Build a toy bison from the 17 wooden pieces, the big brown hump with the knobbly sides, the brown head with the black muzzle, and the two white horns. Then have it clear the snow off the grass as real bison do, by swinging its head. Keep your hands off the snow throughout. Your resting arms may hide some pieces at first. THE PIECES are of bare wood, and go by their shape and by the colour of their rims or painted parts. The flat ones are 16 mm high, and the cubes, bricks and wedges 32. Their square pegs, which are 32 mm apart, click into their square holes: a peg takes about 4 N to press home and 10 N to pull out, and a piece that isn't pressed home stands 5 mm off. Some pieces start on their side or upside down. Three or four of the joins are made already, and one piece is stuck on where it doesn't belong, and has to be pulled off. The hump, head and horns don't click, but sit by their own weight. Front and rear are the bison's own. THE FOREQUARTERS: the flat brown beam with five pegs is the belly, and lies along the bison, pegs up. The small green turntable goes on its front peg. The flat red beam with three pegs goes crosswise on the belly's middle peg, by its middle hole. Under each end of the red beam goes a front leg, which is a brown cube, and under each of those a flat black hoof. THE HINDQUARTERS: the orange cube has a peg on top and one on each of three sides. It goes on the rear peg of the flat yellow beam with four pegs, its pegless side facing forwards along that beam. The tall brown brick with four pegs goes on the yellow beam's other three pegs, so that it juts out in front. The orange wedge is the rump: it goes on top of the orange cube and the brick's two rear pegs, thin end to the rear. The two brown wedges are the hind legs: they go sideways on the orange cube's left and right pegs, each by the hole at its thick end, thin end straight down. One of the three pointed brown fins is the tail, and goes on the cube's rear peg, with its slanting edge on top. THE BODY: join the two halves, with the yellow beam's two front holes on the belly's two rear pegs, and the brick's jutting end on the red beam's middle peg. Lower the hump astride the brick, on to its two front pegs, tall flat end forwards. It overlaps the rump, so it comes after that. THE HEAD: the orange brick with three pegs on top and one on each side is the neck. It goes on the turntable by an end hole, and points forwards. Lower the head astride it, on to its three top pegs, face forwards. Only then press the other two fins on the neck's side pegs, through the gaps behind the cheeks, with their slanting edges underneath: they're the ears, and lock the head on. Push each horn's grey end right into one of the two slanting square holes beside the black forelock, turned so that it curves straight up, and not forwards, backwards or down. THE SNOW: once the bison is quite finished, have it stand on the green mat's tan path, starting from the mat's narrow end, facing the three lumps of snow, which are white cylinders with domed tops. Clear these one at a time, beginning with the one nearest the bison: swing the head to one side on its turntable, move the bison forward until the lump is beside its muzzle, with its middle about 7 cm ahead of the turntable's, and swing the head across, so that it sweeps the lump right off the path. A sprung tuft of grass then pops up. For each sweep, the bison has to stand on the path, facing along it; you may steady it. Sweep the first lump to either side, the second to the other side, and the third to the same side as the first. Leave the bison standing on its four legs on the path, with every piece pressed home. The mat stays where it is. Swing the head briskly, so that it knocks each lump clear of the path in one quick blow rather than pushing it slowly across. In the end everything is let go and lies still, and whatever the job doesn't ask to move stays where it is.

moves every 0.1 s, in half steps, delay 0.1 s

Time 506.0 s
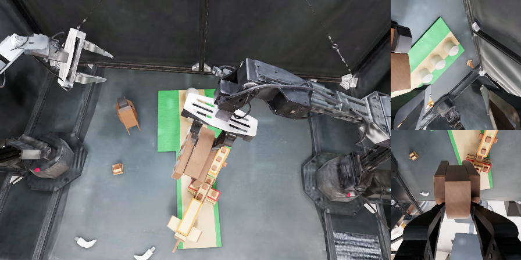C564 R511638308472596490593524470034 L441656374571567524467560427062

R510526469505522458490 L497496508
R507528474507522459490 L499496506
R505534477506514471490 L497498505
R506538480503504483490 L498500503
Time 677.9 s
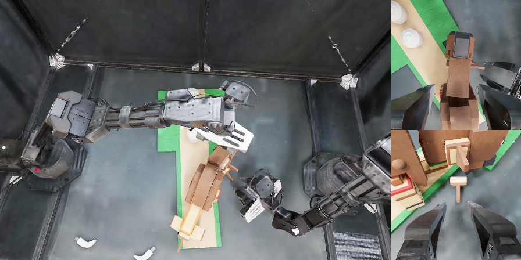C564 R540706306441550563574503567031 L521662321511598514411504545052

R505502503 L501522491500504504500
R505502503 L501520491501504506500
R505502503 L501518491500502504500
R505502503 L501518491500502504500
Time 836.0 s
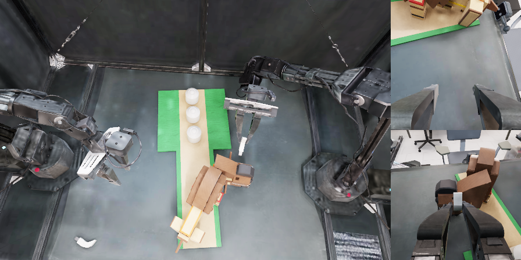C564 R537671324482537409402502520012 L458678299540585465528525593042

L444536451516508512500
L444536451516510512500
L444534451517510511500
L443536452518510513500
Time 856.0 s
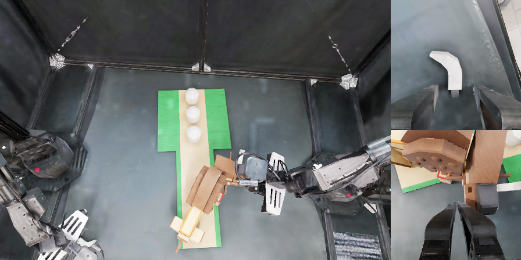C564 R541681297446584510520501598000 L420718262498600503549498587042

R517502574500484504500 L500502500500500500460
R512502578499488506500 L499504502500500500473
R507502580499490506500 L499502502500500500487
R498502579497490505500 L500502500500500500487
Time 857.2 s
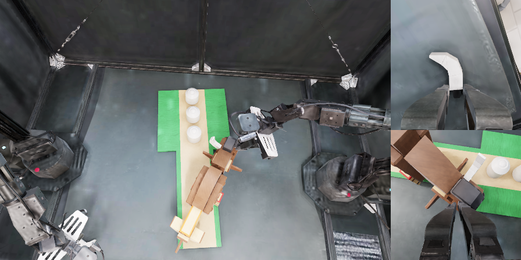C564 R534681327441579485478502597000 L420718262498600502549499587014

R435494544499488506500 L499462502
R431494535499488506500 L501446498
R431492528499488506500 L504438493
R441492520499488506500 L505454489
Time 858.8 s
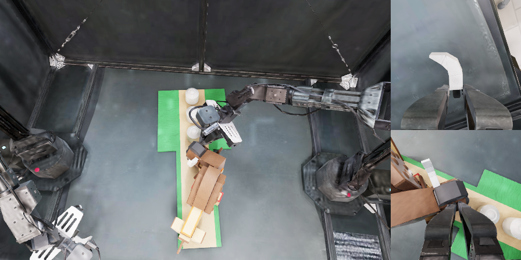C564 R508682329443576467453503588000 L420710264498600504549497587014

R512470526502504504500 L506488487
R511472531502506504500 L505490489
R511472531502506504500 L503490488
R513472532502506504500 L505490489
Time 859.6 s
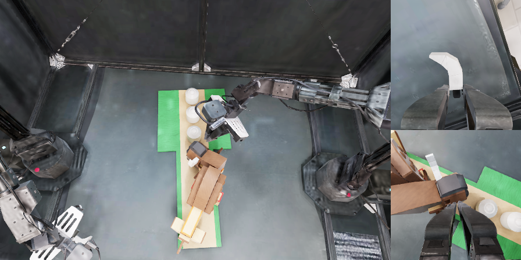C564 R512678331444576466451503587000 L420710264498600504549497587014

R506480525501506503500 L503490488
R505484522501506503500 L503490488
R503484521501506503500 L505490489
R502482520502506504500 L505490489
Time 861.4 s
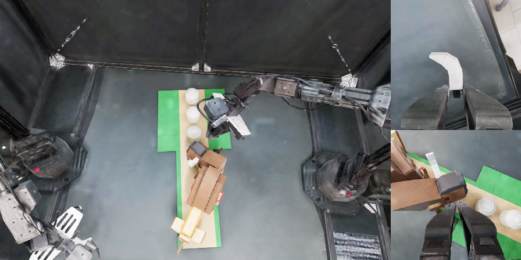C564 R513677332444576466451503587000 L420709263498600503549498587014

R503484521501506503500
R503486521501506503500
R501484522502506504500
R501484522502506504500
R502486520502506504500
R516468527496512502514 L492474505501504498490
R531452533491516499507 L484450507503508495490
R539448536488524497509 L482436524500510486490
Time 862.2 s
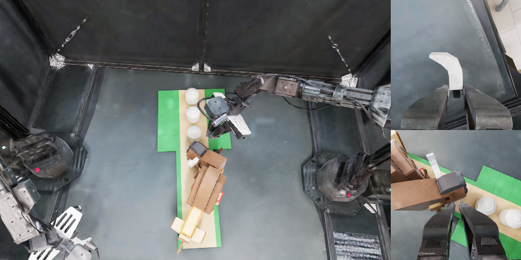C564 R514675332444576466453505588006 L420706263499600503549498587014

R537454535484526495500 L482438540496510476490
R531460529486526496500 L484448552496508476490
R541458528482528496510 L503460559498500477490
R554454531478534493509 L523466561498490480490
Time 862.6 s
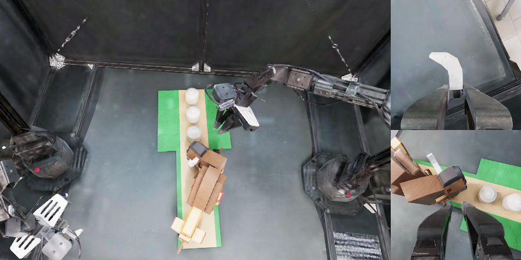C564 R519670335443575466463514592012 L418695267510600500552495585014

R565454531475536491514 L539468562497480482490
R570456527475536491510 L548472563497474482490
R571458526475536491510 L553478562501468484490
R571460523473536490505 L556480561501468487490
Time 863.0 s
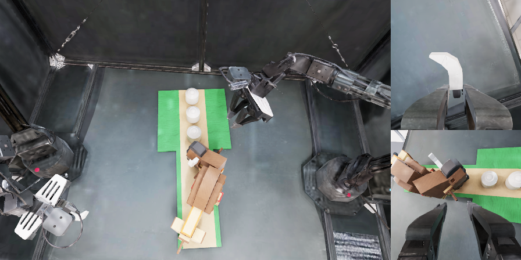C564 R530662338441573466485531594030 L425686278524597497541492591014

R569466522473536490500 L558482558503466488490
R566470520473536490500 L559482556505466489490
R558478517473536490500 L561480553506466490490
R553484514473536490500 L565478550506464490490
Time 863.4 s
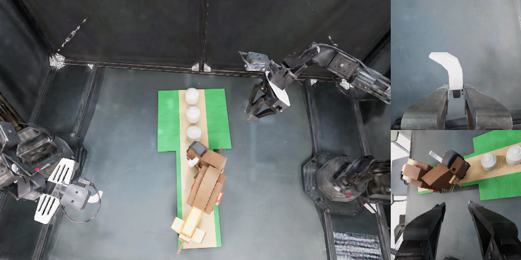C564 R540657340440573466503545589033 L434683287530595503523490597014

R539494510473536490500 L567478547508464491490
R527502510474536489500 L568482545509466494490
R510518504479530492500 L568482545509466494490
R497532501483524494500 L570482546509466494490
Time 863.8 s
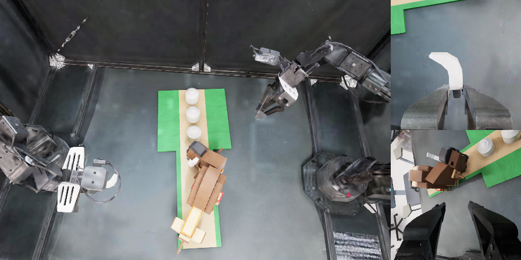C564 R547657340439572466526558577033 L446678297534593513499486599014

R497524505490516496500 L571484544510468495490
R499510506496508500500 L571486544509470496490
R502504508 L571486544509470496490
R502504508 L571486544509472496490
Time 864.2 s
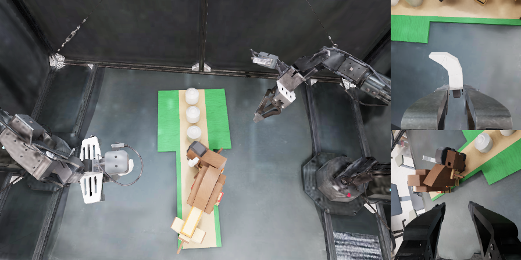C564 R546660340438571467533561572033 L457674305533591524479483596014

R502504508 L572486543510472495490
R502504508 L572488543510474495490
R502504508 L573488541510476495490
R502504508 L573488541510476495490
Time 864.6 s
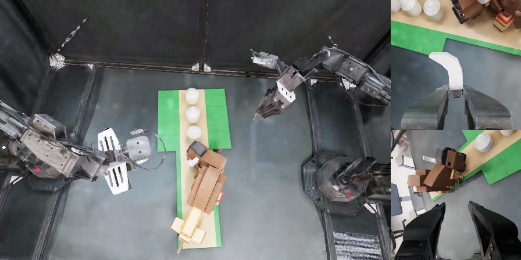C564 R546660340438571467533561572033 L467671311531589532465480591014

R502504508 L573488541510476495490
R505504508 L573490541510478495490
R504502509 L574492539510480495490
R503504507 L574492539509480494490
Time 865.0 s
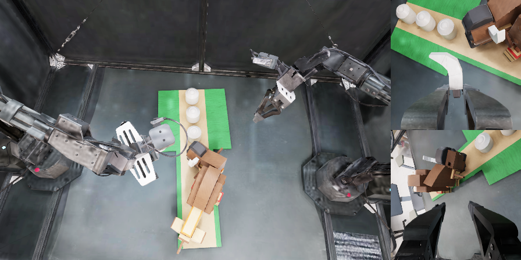C564 R546660340438571467533562572033 L479669318529587540452477584014

R502502508 L575490538508480491490
R502502508 L575490538510480492490
R502502508 L575492538510482492490
R502502508 L577492536511482490490
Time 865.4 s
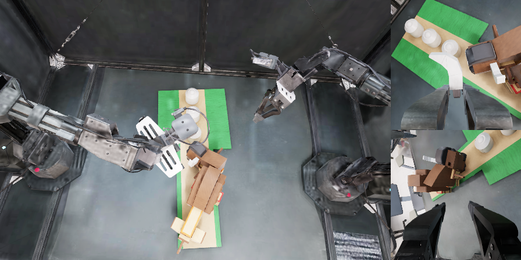C564 R546660340438571467533562571033 L492667324527584547441476577014

R502502508 L578492537509482489490
R504502509 L578492534510484487490
R502502508 L578492534510484487490
R501502506 L579494533511484486490
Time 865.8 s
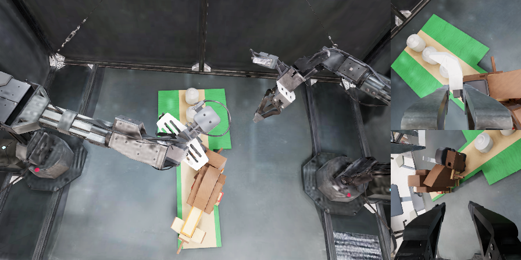C564 R546660340438571467533562571033 L506666330527579555431476568014

R502500504 L578496530511486486490
R502502504 L579498528511486486490
R502500504 L578500525511484483490
R502502504 L578500523511486483490
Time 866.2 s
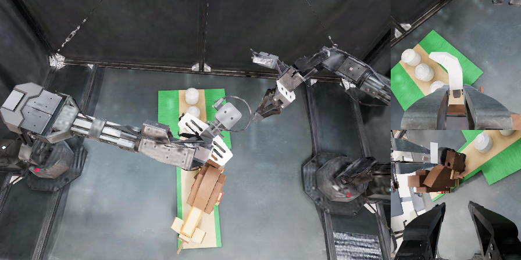C564 R546660340438571467533562571033 L518666334528575560425478562014

R502500504 L552496516510490487490
R502502504 L543496510510492487490
R502502504 L543498506508492486490
R502500504 L545500504507492488490
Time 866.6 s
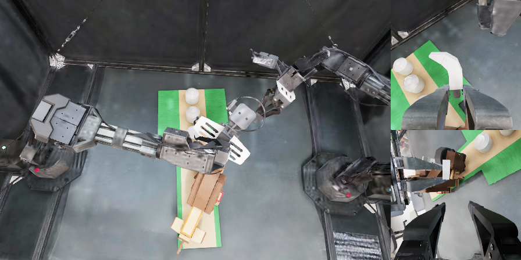C564 R546660340438571467533562571033 L529668336528570566419481555014

R502500504 L534498502506494490490
R502502504 L522498502505496492490
R502500504 L515502502507498493490
R502500504 L512504500506498494490
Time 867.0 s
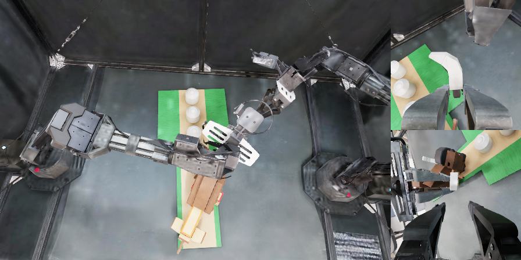C564 R546660340438571467533562571033 L535670337529567569416483552014

R502502504 L513504499504498493490
R502500504 L513500499504498493490
R502500504 L511500497503500495490
R502500504 L509500496503500495490
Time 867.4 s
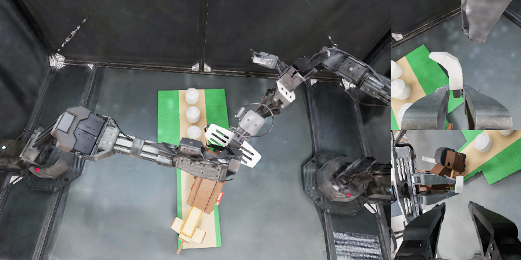C564 R546660340438571467533562571033 L536673337529565570415484550014

L508494498503500495490
R502502504 L505492496
R502502504 L504486498
L502486497
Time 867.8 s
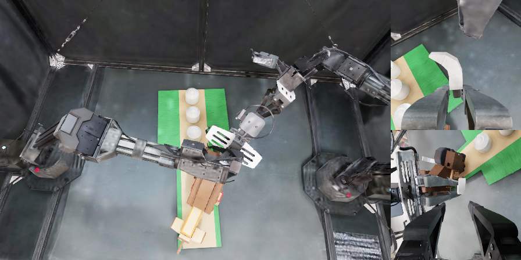C564 R547660340438571467534562571033 L537674337529565571415484550014

L502486497
L502486497
L502486497
L502486497
L502486497
L502486497
L502486497
L502486497
L502486497
R491512499496496500500 L502488497
R481524500491494499500 L502488497
R482522498491494499500 L502484497
R483518494 L502486497
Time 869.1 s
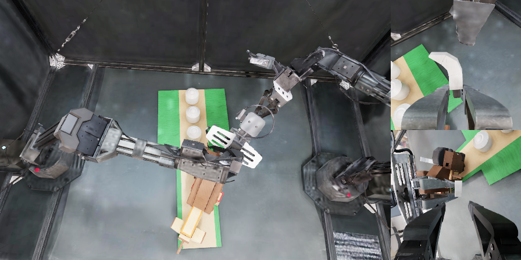C564 R545663341439570464534565568033 L537674337529565571415484550014

R481514488 L502486497
R481514486 L502488497
R487510487 L501488498
R489508488 L501488498
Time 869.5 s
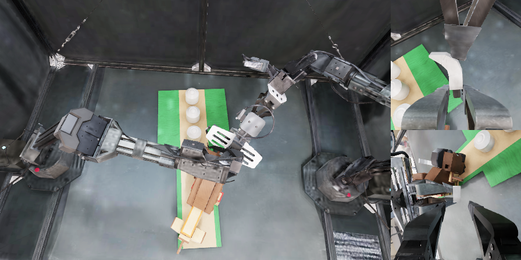C564 R543666340439570463534566567033 L537674337529565571415484550014

R487508490 L502486497
R489512488 L502486497
R489512488 L502486497
R489512488 L501488498
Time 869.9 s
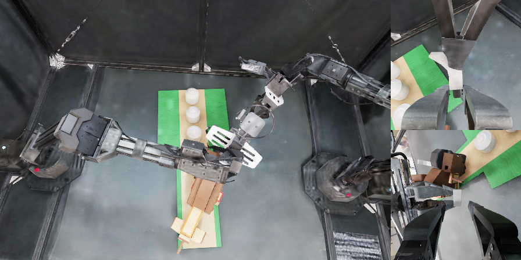C564 R541667339439570463534566567033 L537674337529565571415484550014

R492506490 L501488498
R495502492 L502488497
R499500494 L500490496
R499500494 L500490496
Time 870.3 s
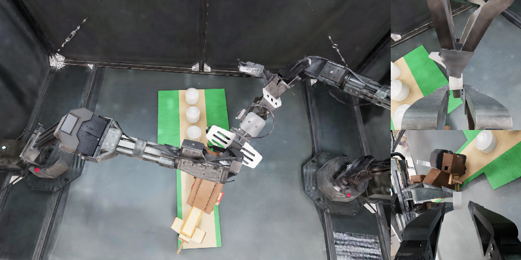C564 R540668339439570463534566567033 L537674337529564571415484550014

R499500494 L500490496
R499500494 L500490496
R499500494 L500488496
R498500496 L500490496
L501490494
L500490496
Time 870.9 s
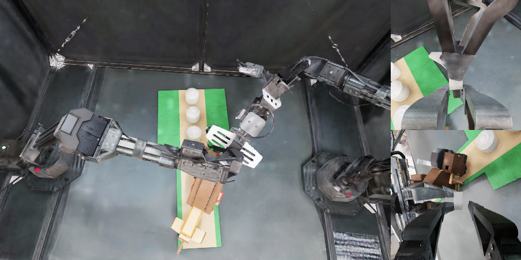C564 R540669338439570463533565568033 L538674337529564571415484550014

L500492496
L501492494
L501492494
L499492494
L499492494
L500492496
R500500500502500501467 L499492494
R502500501502500501467 L500492496
R501500498500500500481 L500492496
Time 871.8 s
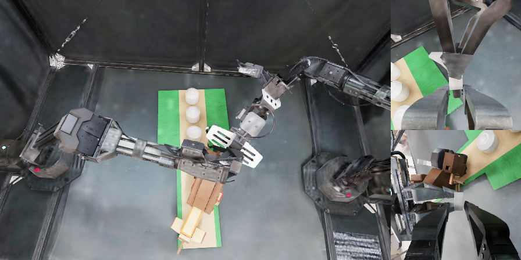C564 R540669338439570463533565568016 L538674337530564571415484550014

R501500498500500500489 L500494496
R501500498500500500489 L500494496
R501500498500500500489 L500494496
L500494496
L500494496
L500494496
L500494496
L500494496
L500494496
L500492496
L500492496
L499494497
L500492496
L501494498
L499494497
L499494497
L499494497501500498521
L499494497501500498521
L499496497500502500516
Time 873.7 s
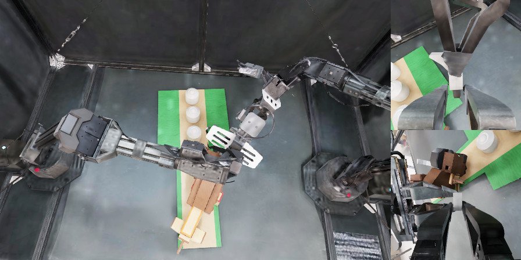C564 R540669338439570463533565568012 L538673337530563571415484550025

L499496497
L498496499
L498496499
L498496499
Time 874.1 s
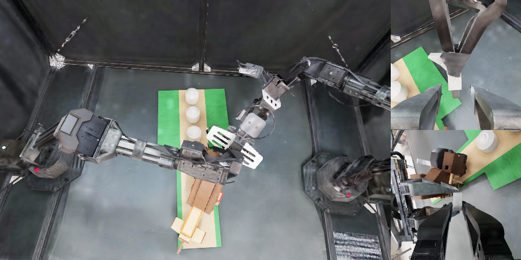C564 R540669338439570463533565568012 L538673337531563571415485550034

L487478480
L478460456
L475448446
R492498502505490510490 L477440446500508500500
R486498503512478519490 L481442455500514504500
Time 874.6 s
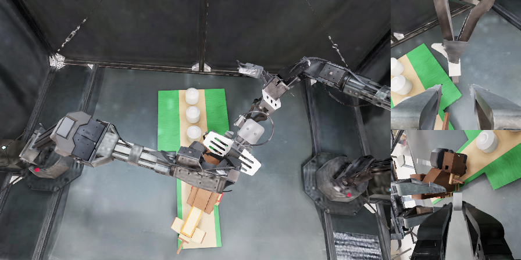C564 R540669338439570463532565569012 L535670330530563572415483550034

R481500504515472526490 L482454472500526512494
R479500508514472527490 L483468485499534516495
R475496513514474527490 L480476494500540519493
R474496515514474527490 L479482496500540519495
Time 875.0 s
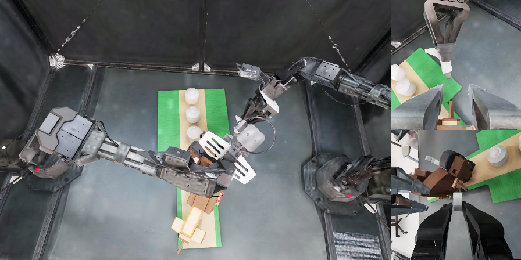C564 R536668338435563458508561579012 L533664325536565566426476563028

R472492515514474530490 L476484501502540520494
R471490517514474530490 L474486505501538522500
R471490517513474529490 L469486509499538521494
R472490515514472530490 L468488513500536519495
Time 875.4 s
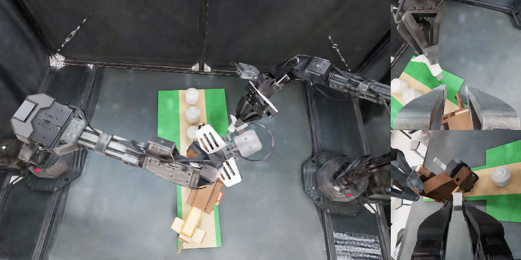C564 R531668339432556452484552584012 L531662322543570557450466580021

R472490515515472528490 L465488514500536519493
R472492515515474528490 L462490512499538521495
R471494513514474530490 L460492511499538521495
R475494510514472530490 L461494513499536521500
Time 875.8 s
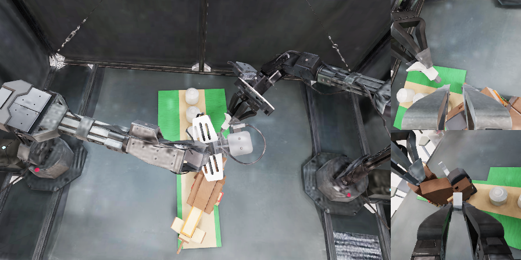C564 R527667340432549445460539583012 L526661322547575546476460589013

R477496507513472529490 L459494512499536521500
R478498505513472529490 L457496513499536521500
R480500502515472528490 L454496514499538521500
R482502498515470528490 L454498514499536521500
